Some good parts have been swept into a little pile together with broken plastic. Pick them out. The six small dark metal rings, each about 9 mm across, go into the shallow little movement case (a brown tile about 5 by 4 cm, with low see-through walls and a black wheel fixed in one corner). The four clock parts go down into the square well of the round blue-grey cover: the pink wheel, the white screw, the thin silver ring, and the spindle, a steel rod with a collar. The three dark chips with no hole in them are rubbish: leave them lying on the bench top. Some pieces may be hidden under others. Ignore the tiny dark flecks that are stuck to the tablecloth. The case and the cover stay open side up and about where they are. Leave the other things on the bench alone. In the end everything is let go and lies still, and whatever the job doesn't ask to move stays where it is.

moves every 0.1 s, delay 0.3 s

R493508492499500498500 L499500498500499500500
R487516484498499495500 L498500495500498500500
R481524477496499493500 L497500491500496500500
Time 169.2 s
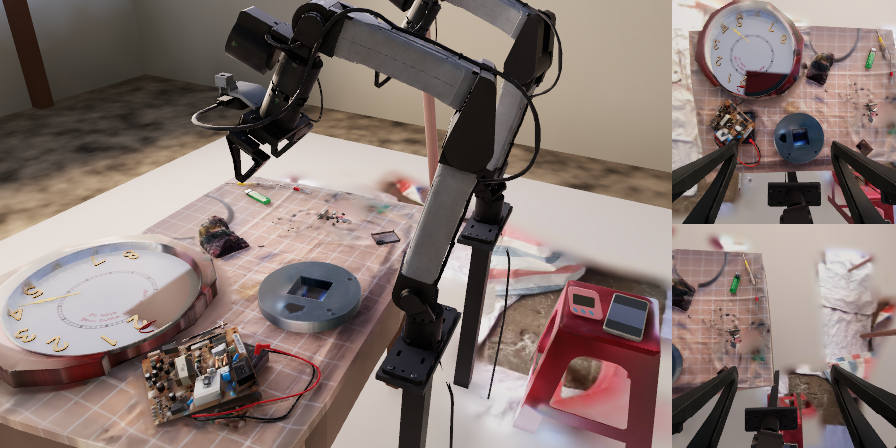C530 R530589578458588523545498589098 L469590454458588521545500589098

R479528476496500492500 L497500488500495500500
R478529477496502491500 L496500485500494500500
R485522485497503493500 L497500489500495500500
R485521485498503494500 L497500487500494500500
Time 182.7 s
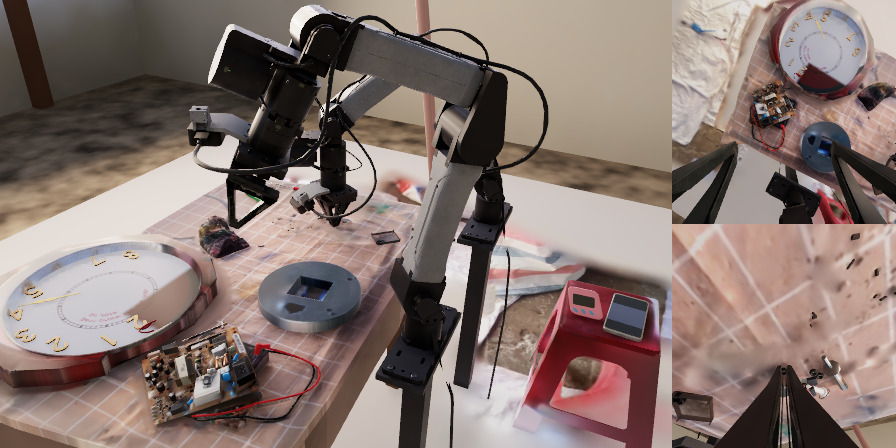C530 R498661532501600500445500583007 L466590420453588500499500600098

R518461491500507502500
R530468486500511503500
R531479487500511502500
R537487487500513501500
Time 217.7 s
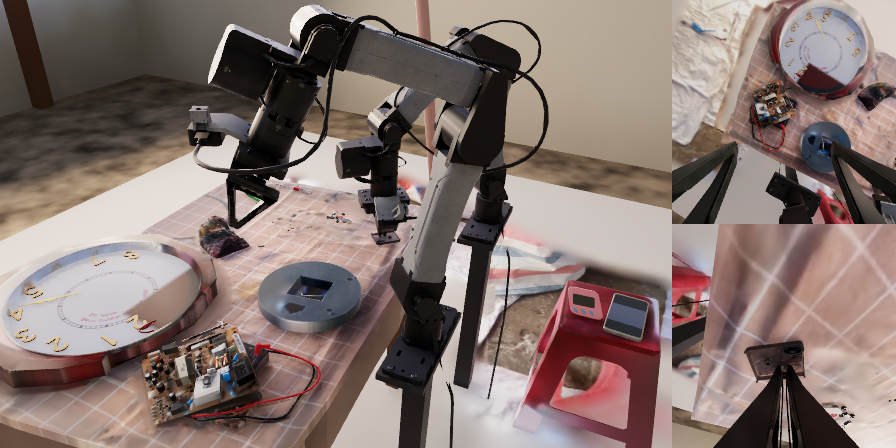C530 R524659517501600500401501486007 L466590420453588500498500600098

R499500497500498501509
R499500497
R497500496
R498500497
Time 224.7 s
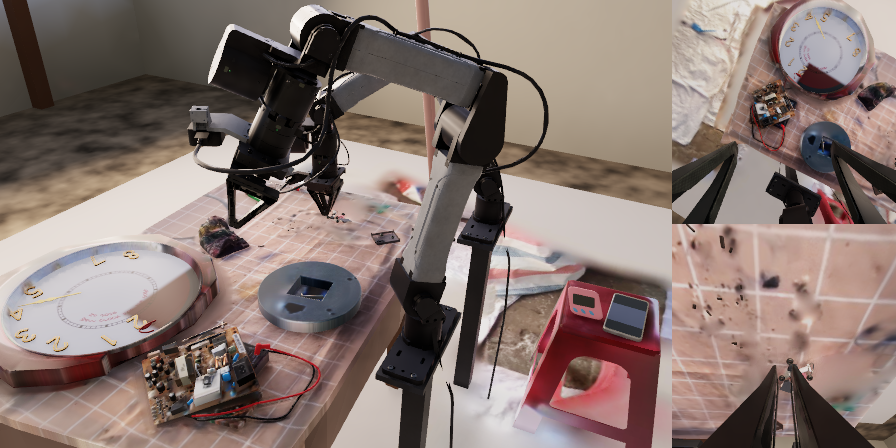C530 R494657539500600500537500593017 L466590420453588500498500600098

R500498501
R500498502500492500500
R500499503500484500500
R500500504500478500500
R499500505500475500500
R498504503500480501500
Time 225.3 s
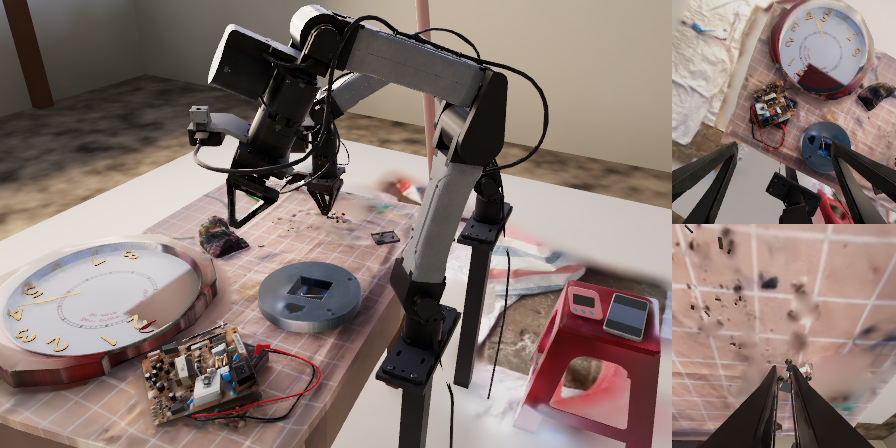C530 R494657539500600500535500594017 L466590420453588500498500600098

R497506502500487501500
R496508501500492501500
R498509501500495501500
R500511500500497499500
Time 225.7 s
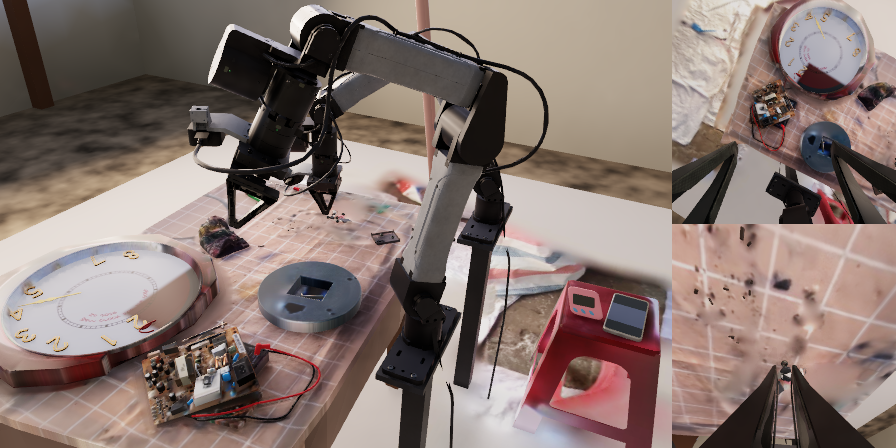C530 R494657540500600500517500598017 L466590420453588500498500600098

R503513500499497498500
R502511500
R502509500
R501507500
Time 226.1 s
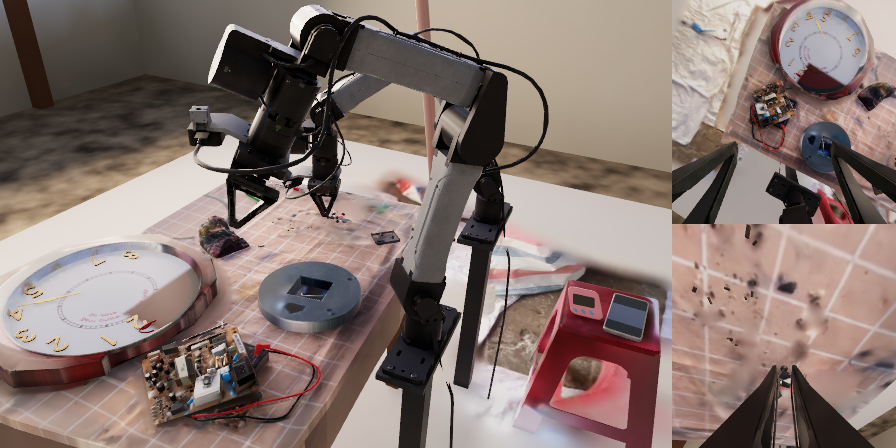C530 R494658540499600500514500599017 L466590420453588500498500600098

R500506500
R500506499
R501505499
R501503499
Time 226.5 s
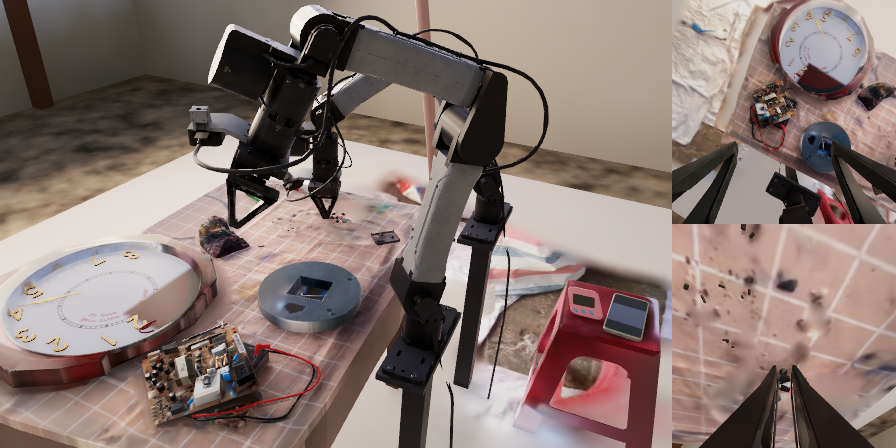C530 R494660541499600500513500599017 L466590420453588500498500600098

R501503499
R501503499
R501502499
R501502499
R501502499
R501502499
R501502499
R501502499
R501502499
hold
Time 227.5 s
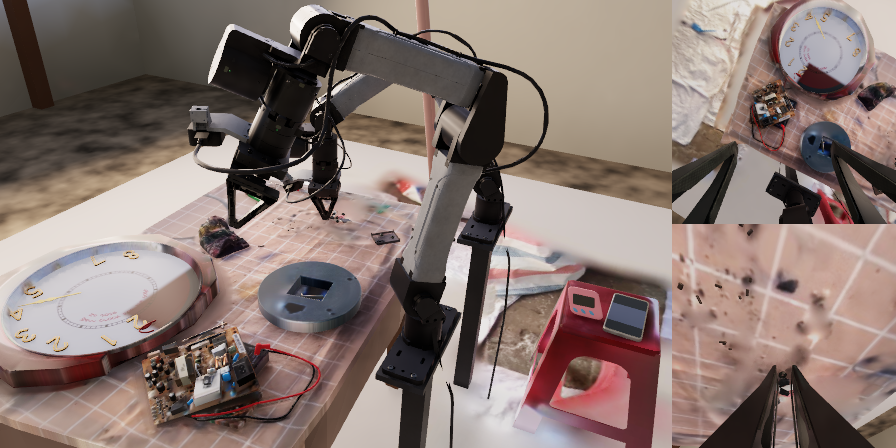C530 R494660541499600500512500599017 L466590420453588500498500600098

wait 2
R500501499500500499495
R501501499500500499495
R501501499500500499495
R500501499500500499495
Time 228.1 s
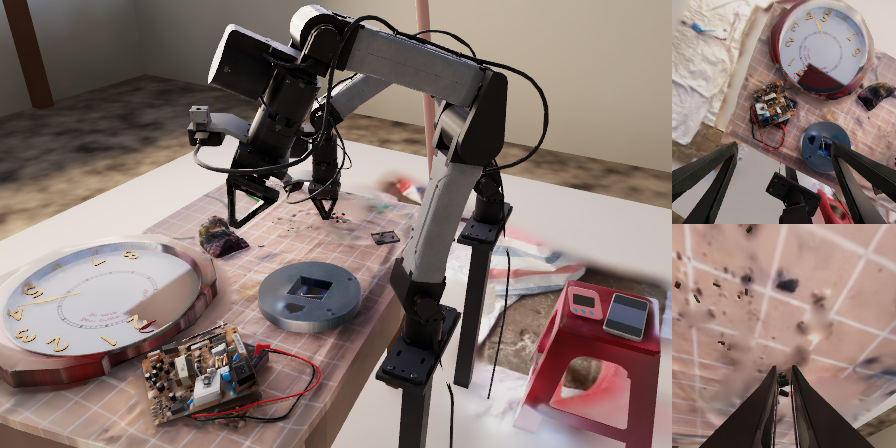C530 R494661541500600500512500599016 L466590420453588500498500600098

R500501499500500499495
R501501500500500500495
R500501500500500500495
R501501499500500499495
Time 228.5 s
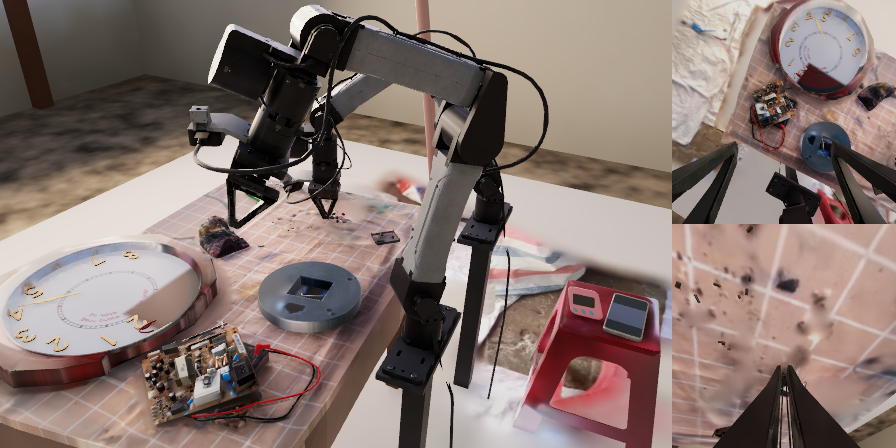C530 R494661541500600500512500599007 L466590420453588500498500600098

R500488499500500499508
R500474499
R505464495500498500500
R510458492500495501500
R523465483500488501500
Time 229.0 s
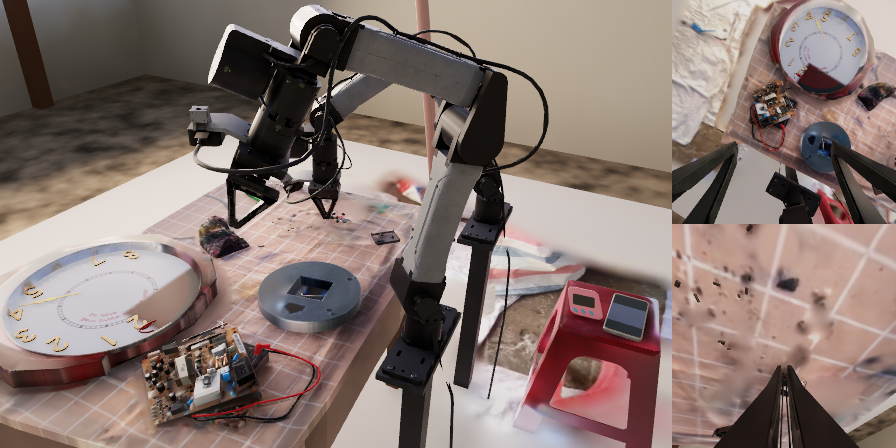C530 R494660541500600500512500599007 L466590420453588500498500600098

R531471476500483502500
R528481476500484501500
R530488475500482500500
R529491476500481502500
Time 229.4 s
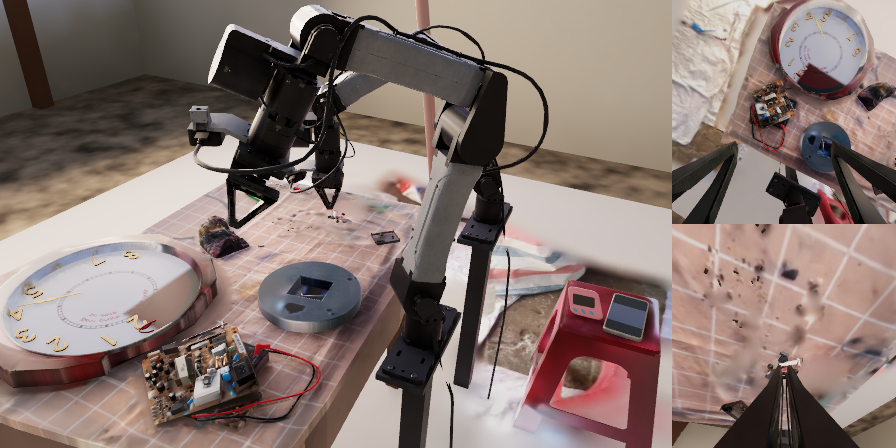C530 R497653539501600500507500600007 L466590420453588500498500600098

R525492479500484502500
R523489477500482504500
R522489475499481505500
R521491479499484504500
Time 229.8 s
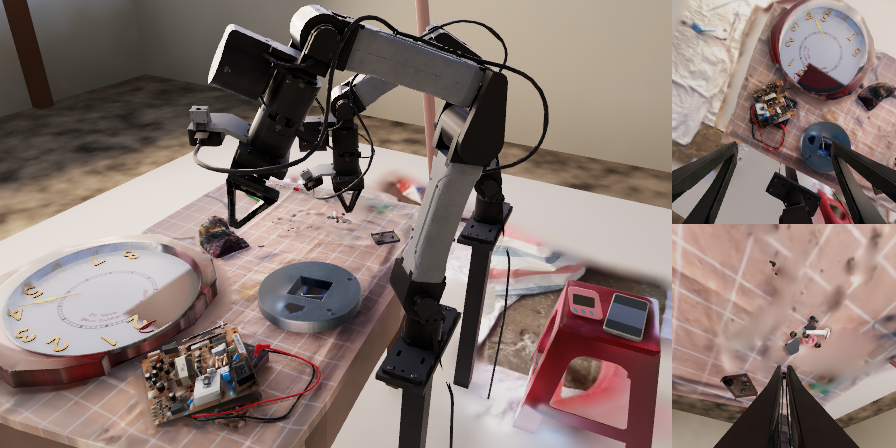C530 R508652532504600500489500599007 L466590420453588500498500600098

R523490477499483504500
R522491477499483505500
R522492479499484504500
R517496481499485504500
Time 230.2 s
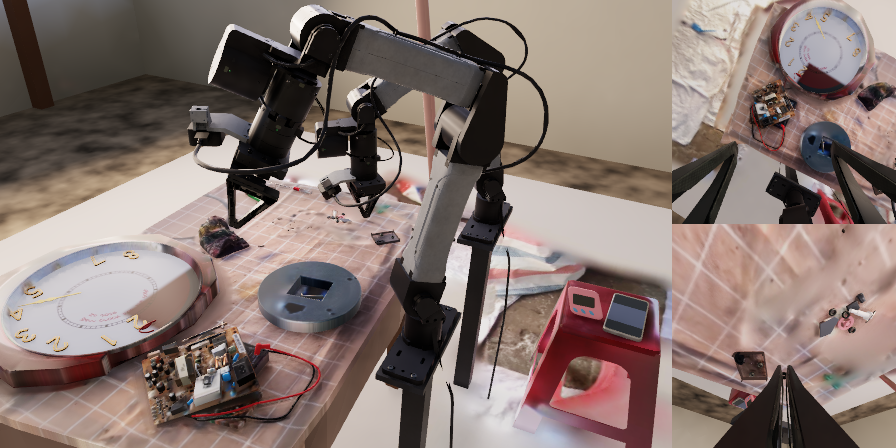C530 R517651525504600501472500596007 L466590420453588500498500600098

R511500484499487504500
R510504486499489503500
R506501488499491503500
R500500491499494504500
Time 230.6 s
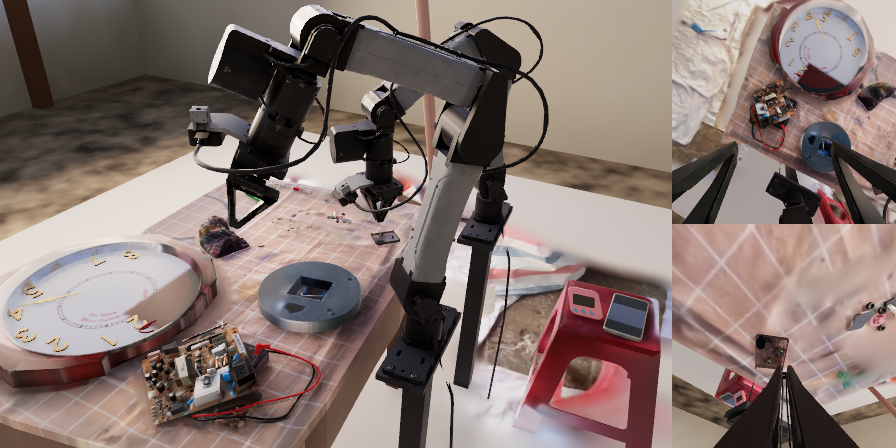C530 R524651519503600501457501590007 L466590420453588500498500600098

R496500493499496505500
R496502495499496504500
R496503495499496504500
R496504495499496503500
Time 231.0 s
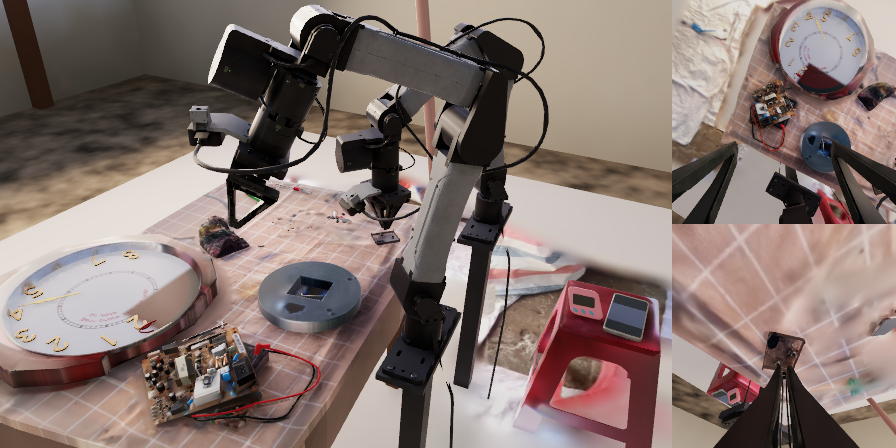C530 R526654516503600501450501586007 L466590420453588500498500600098

R496506495499497503500
R497505496499497502500
R498503496
R498500496
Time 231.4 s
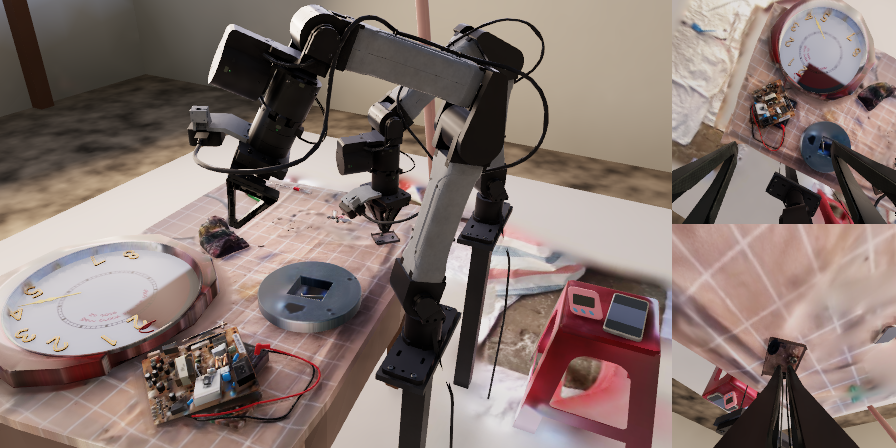C530 R525655516501600500448500585007 L466590420453588500498500600098

R499499496
R500499496
R500499497
R500499497
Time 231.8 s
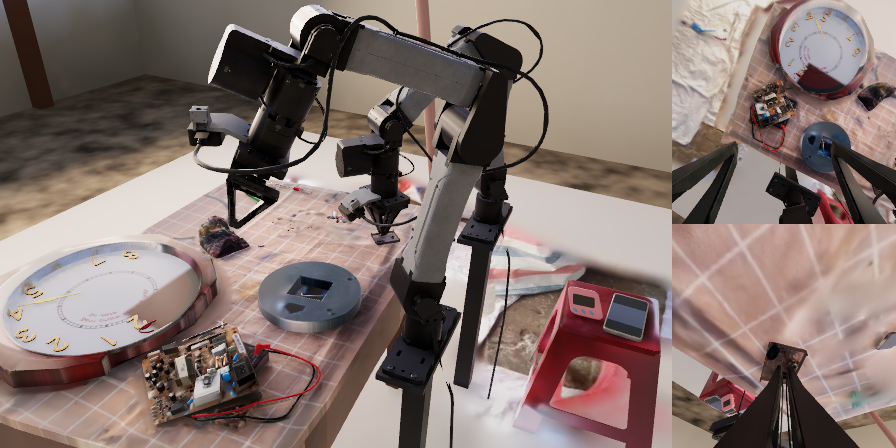C530 R525657516501600500447500585007 L466590420453588500498500600098

R500499497
R500499497
R500499497
R501499497
R501499497
R500499498
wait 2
R500503499500501500500
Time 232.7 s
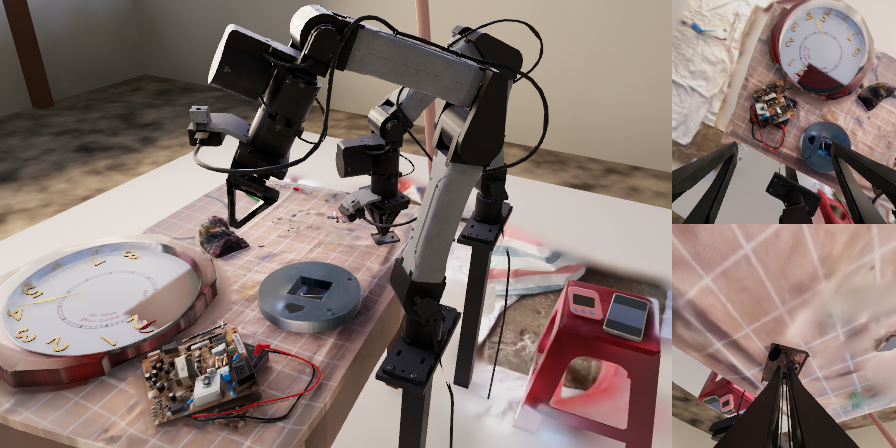C530 R525657515500600500446500584007 L466590420453588500498500600098

R499506499
R500506499
R500504499
R500502499500502501514
R499501499500502501507
hold
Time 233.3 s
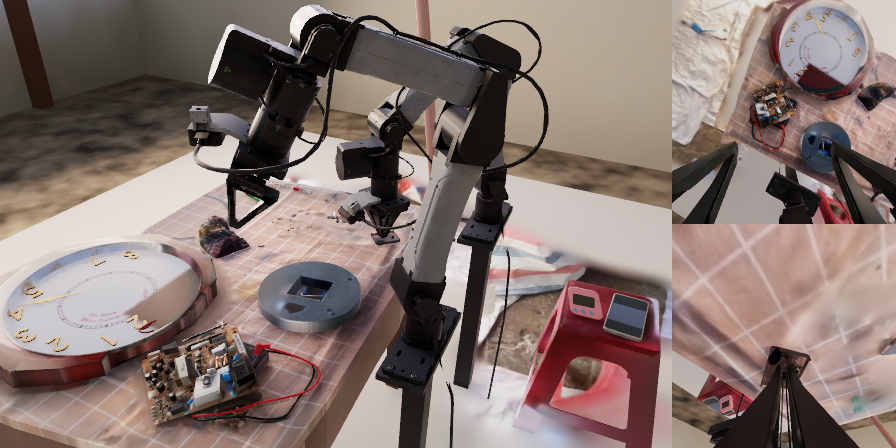C530 R525658515500600500446500584007 L466590420453588500498500600098

hold
hold
hold
hold
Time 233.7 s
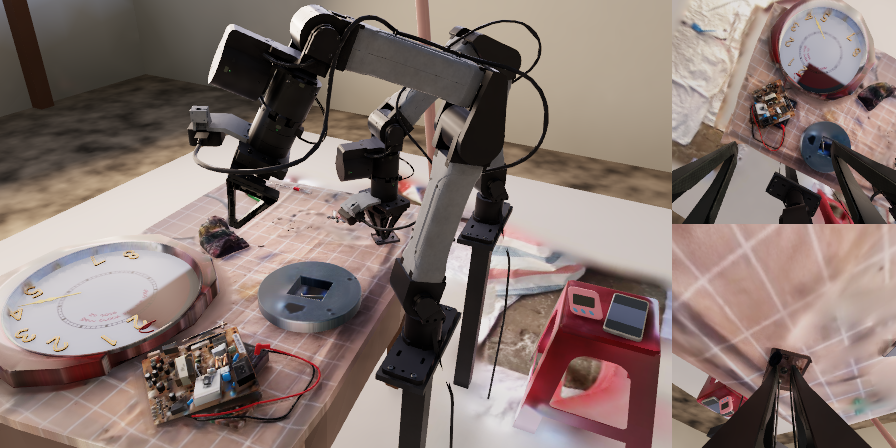C530 R525658515500600500446500584015 L466590420453588500498500600098

R501489500
R501478500
R495470506500496500507
R487462511500492501507
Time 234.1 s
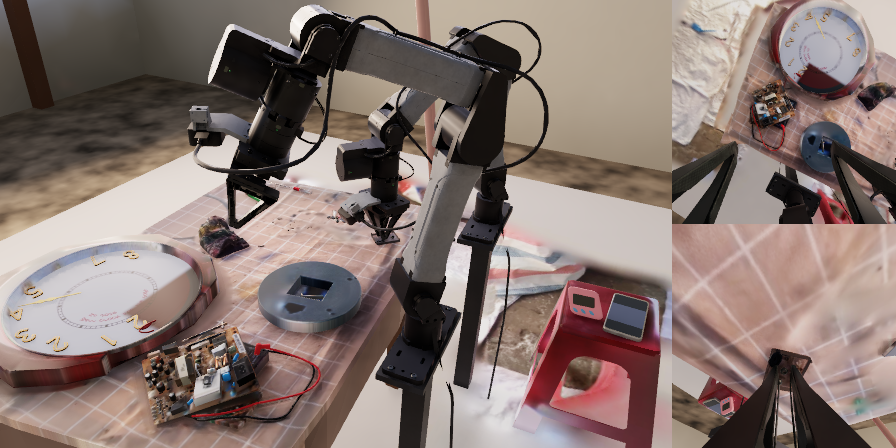C530 R525658514500600500447500585015 L466590420453588500498500600098

R480469519500484501500
R479480527500479500500
R479490531501474499500
R478495532501470498500
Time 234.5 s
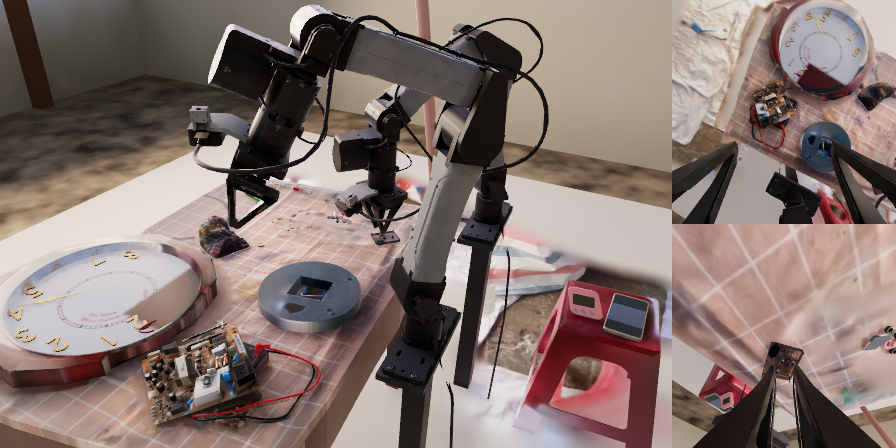C530 R522652515499600500444500583021 L466590420453588500498500600098

R476496530501468498500
R474494530500468499500
R474494530500468500500
R475494530500468499500
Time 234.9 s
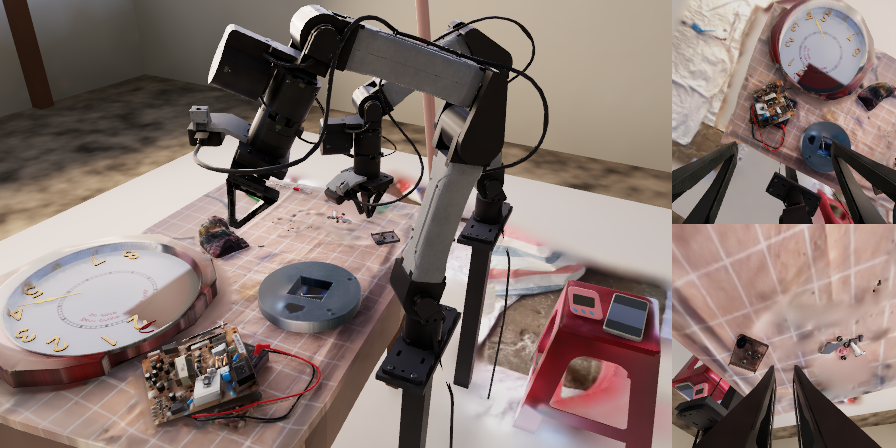C530 R514650524500600500429500570021 L466590420453588500498500600098

R475494530500468499500
R476495528500468499500
R485495521500475499500
R491500517500478498500
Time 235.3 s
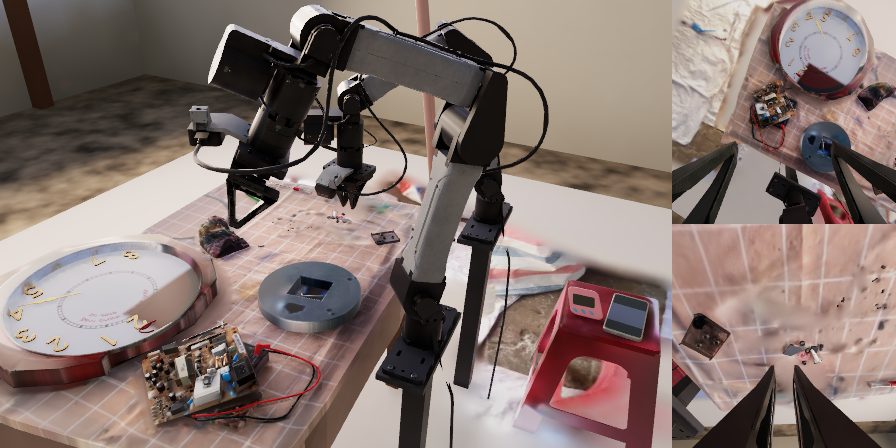C530 R505649534499600500413499548021 L466590420453588500498500600098

R493504515500480498500
R492506516500481498500
R493504514500485498500
R495504510500489499500
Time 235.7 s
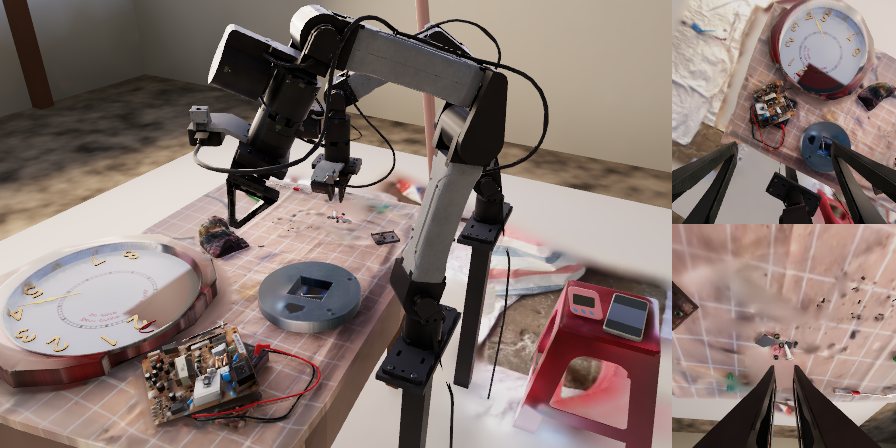C530 R499649540499600500404499527021 L466590420453588500498500600098

R496504507500491500500
R498506506500493500500
R499508506500494500500
R501510506500495500500
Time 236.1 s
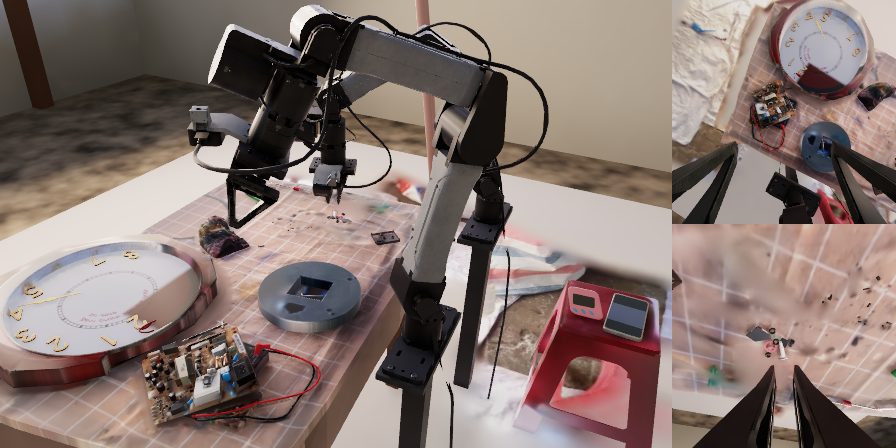C530 R497652543501600500401501515021 L466590420453588500498500600098

R503512505500495499500
R503510505500496499500
R502507505
R502504505
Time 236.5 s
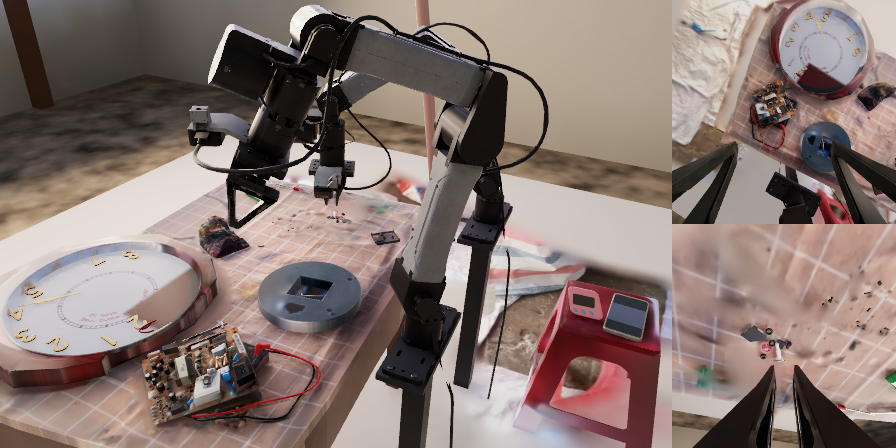C530 R496654543499600500400499509021 L466590420453588500498500600098

R502503505
R503503505
R503503505
R504503504
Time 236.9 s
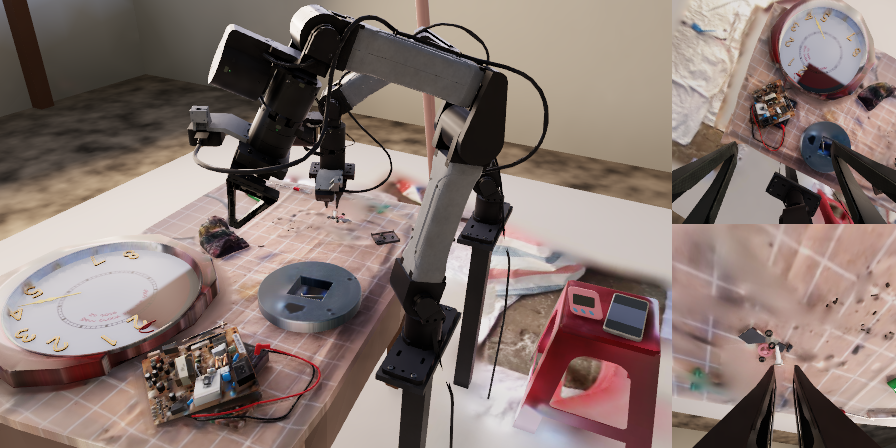C530 R496655543498600500400499507021 L466590420453588500498500600098

R504503504
R504503504
R504506505
R504509505
R503511505500500499500
R502510504
R503509503
R503508503500500499500
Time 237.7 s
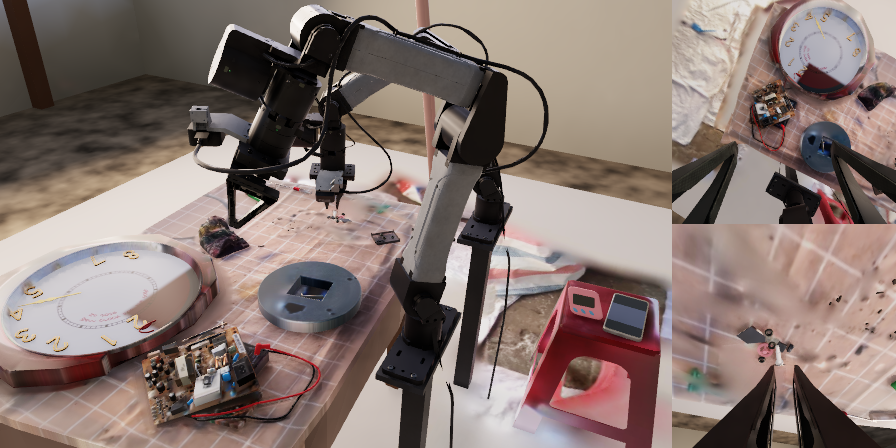C530 R497656544499600500400499507021 L466590420453588500498500600098

R504507502
R502505503
R502503503
R502502503
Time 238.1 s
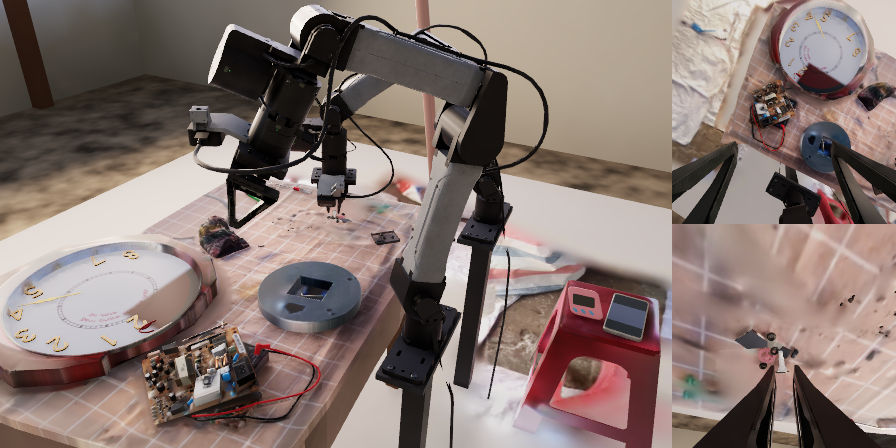C530 R497659544499600500400499507021 L466590420453588500498500600098

R502502503
R502502503
R502502503
R502502503
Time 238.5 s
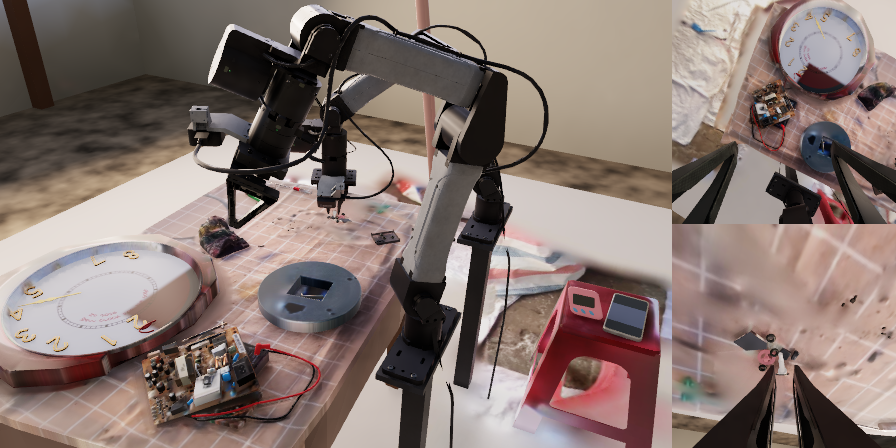C530 R497659544499600500400499507021 L466590420453588500498500600098

R502502503
R502501502
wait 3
R501499500500499499495
R501499500500499499495
R501499500500500499495
R501499500500500499495
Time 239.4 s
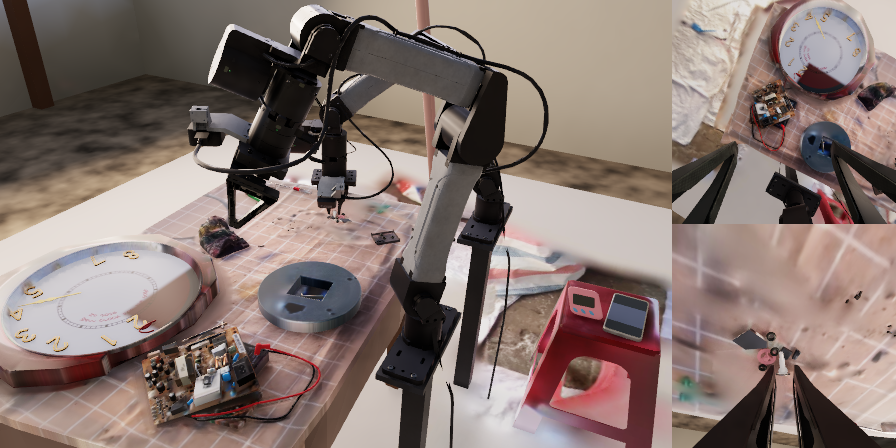C530 R498660544500600500400500507020 L466590420453588500498500600098

R501499500500500499495
R501499500500500499495
R501499500500500499495
R501499500500500499495
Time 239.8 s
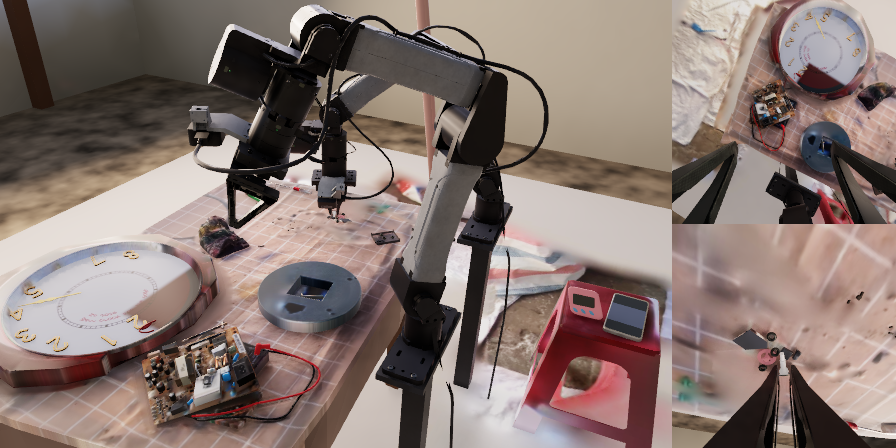C530 R498660544500600500400500507014 L466590420453588500498500600098

R501499500500500499508
hold
hold
hold
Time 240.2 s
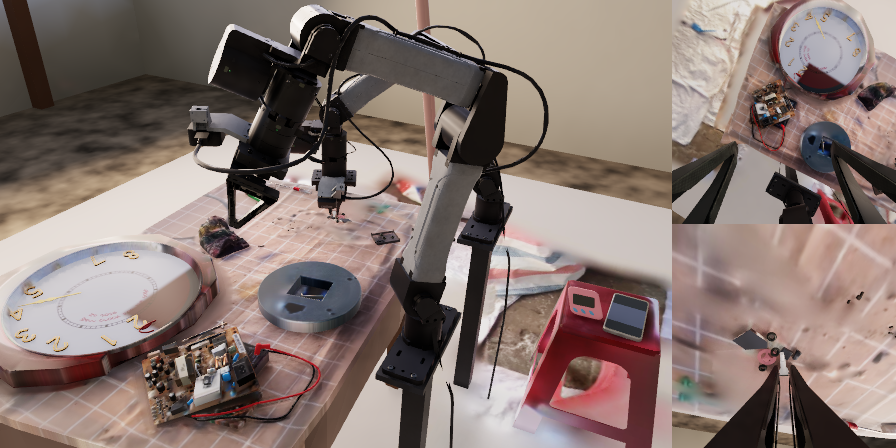C530 R498660544500600500400500507013 L466590420453588500498500600098

hold
hold
hold
R498499500
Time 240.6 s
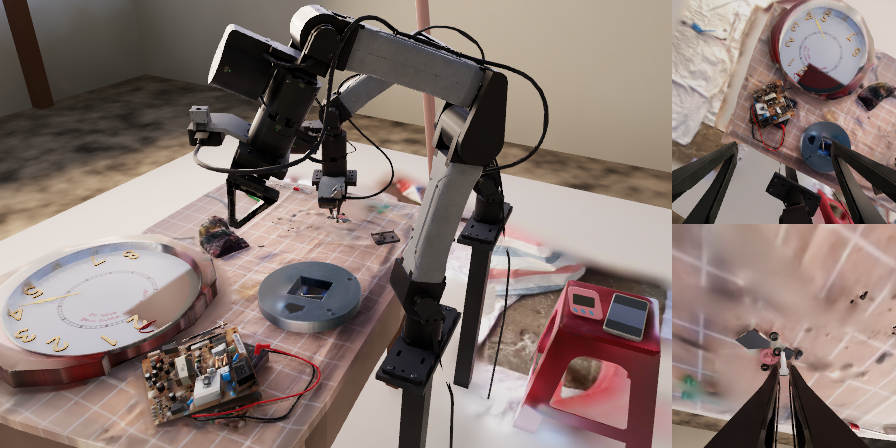C530 R498660544501600500400501507014 L466590420453588500498500600098

hold
R499498507
R500497514
R500491516
R500485514
R501472506
R502462500
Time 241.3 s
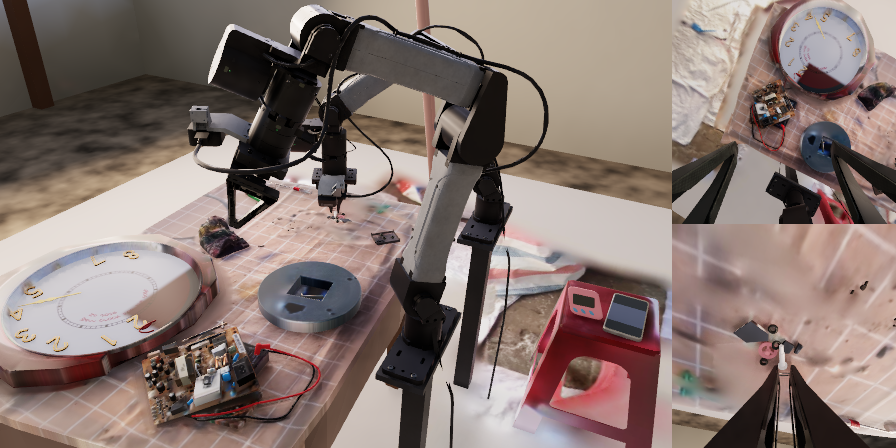C530 R498660547501600500400501507014 L466590420453588500498500600098

R501461486499500501500
R501463473
R500473461499503502500
R498482451499504502500
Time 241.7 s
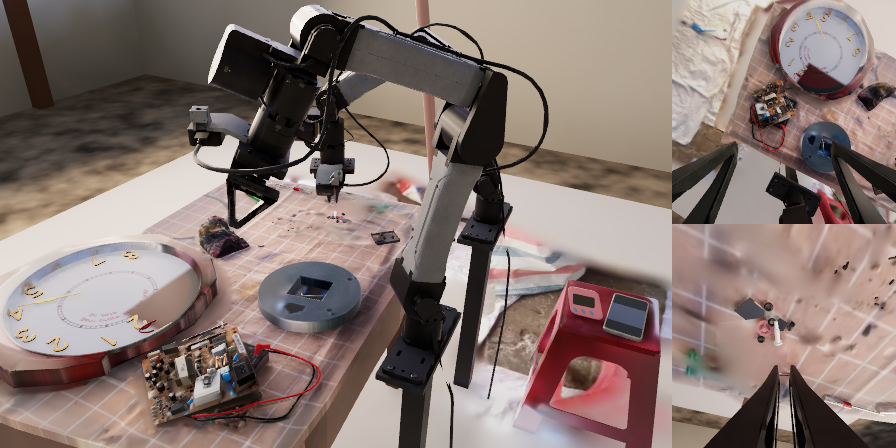C530 R497654550501600500400501507014 L466590420453588500498500600098

R497488450498506502500
R497489465498507503500
R495490466498508504500
R494491462497508504500
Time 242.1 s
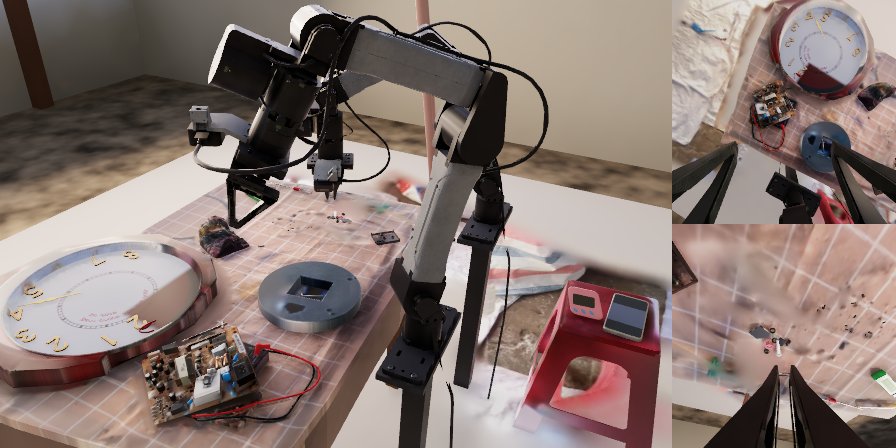C530 R496648539501600500400501506014 L466590420453588500498500600098

R492491455497508504500
R493492460497506503500
R494496460497506502500
R495500460497507501500
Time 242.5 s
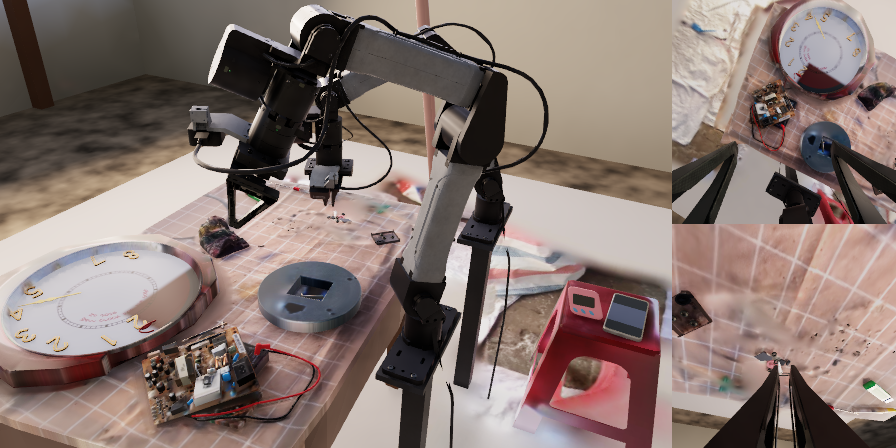C530 R495646528500600500401500511014 L466590420453588500498500600098

R494501455497508501500
R495500462497506501500
R495498461497507501500
R495498460497507501500
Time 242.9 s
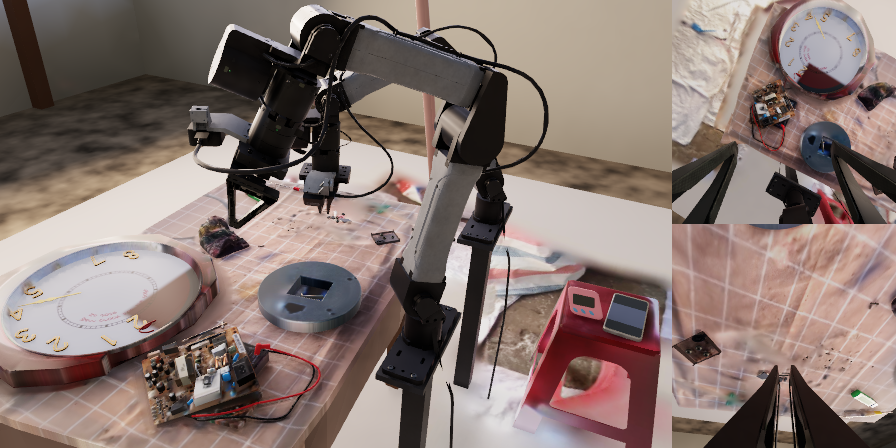C530 R492645516497600499401497514014 L466590420453588500498500600098

R493498454497508501500
R496499461497506501500
R497500461497506501500
R497499461497507501500
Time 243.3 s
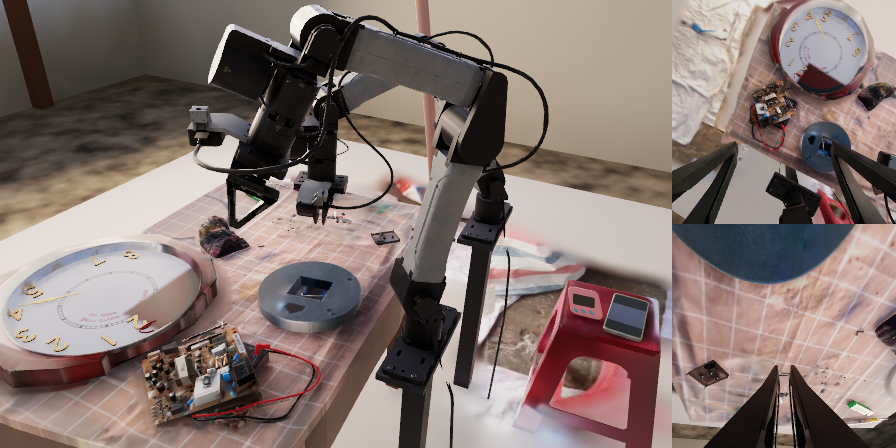C530 R490645504495600498402496518014 L466590420453588500498500600098

R494499455497507501500
R496499462497506501500
R498500461498506500500
R498499461498507500500
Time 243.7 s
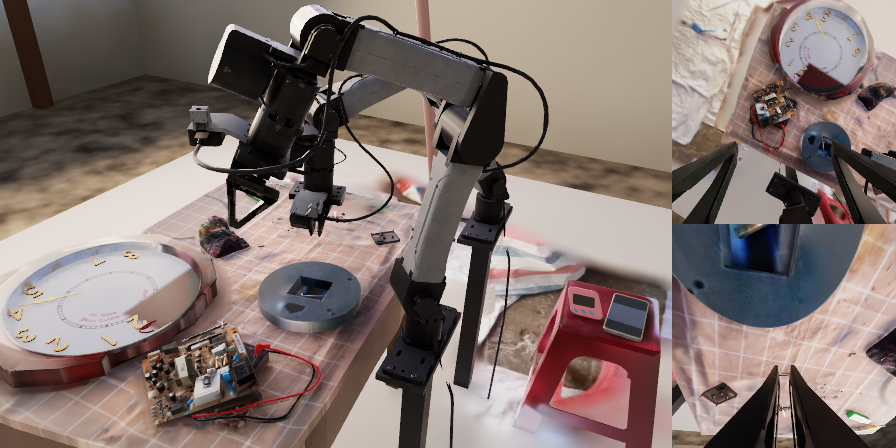C530 R488644492494600497402495521014 L466590420453588500498500600098

R495499458497507501500
R498500468498506501500
R500504473499505500500
R499506477499504500500
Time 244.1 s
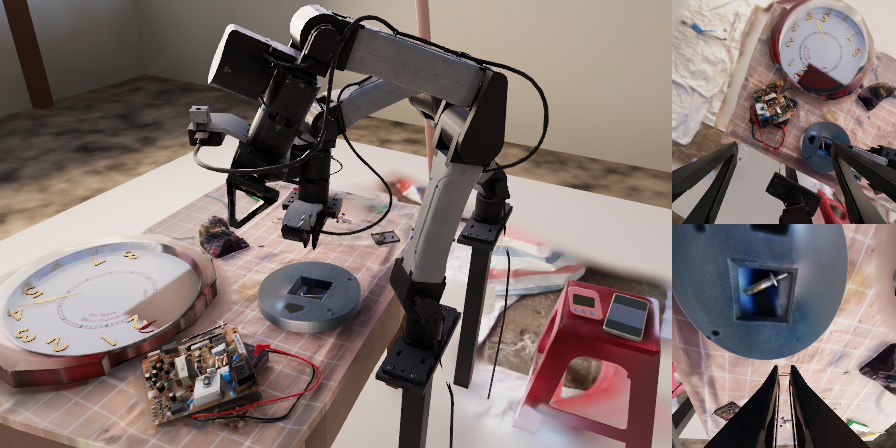C530 R485644479492600495403494525014 L466590420453588500498500600098

R497508478499503500500
R499508482
R501508486
R501508490
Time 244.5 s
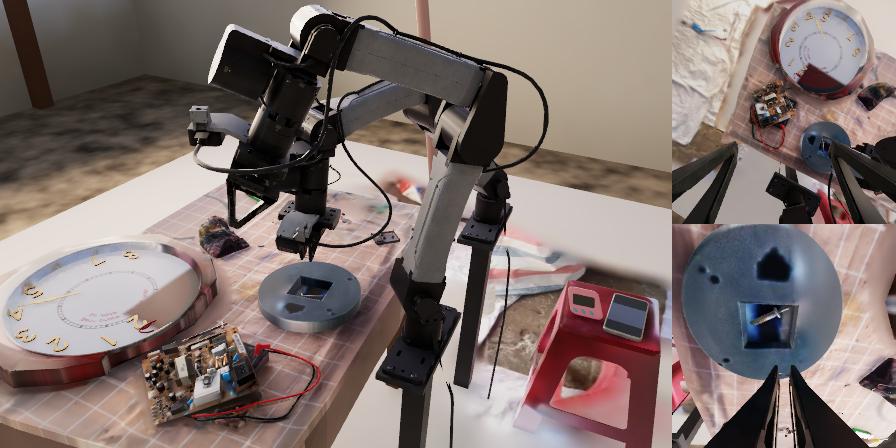C530 R484645471492600495404494527014 L466590420453588500498500600098

R499509492
R499511493
R499514492
R499516493
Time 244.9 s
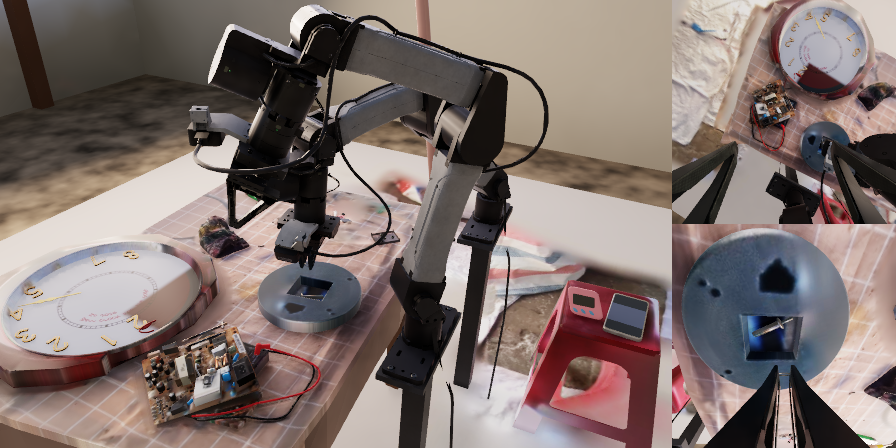C530 R485647469493600495404495528014 L466590420453588500498500600098

R499515492
R499512492
R500509492
R500507493
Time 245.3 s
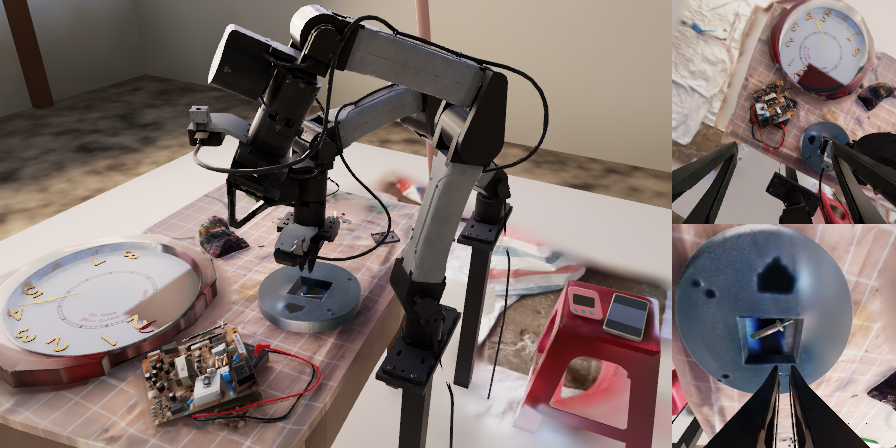C530 R484649468493600495404495529014 L466590420453588500498500600098

R500507493
R500506494
R500506494
R500506494
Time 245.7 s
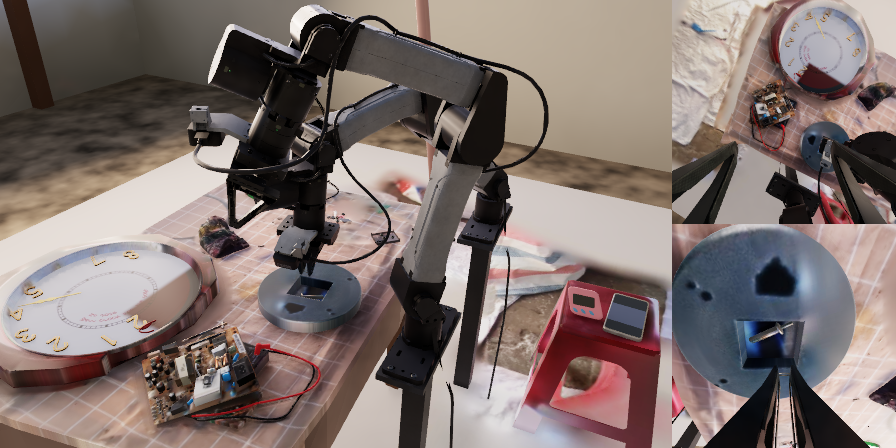C530 R484651468493600495404495529014 L466590420453588500498500600098

R500506494
R500506494
R500506494
R501506495
R501504496
R500502498
hold
